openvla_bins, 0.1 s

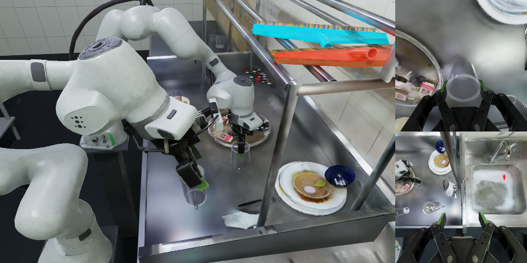R 9 94 606, 47 65 59, 15 61 -78, 87. L 192 81 1166, 9 77 63, -13 63 -76, 82. Camera 850, 1 -79 -61

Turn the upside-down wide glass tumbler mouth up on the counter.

128 125 138 140 123 130 133 123 121 123 118 128 127 121
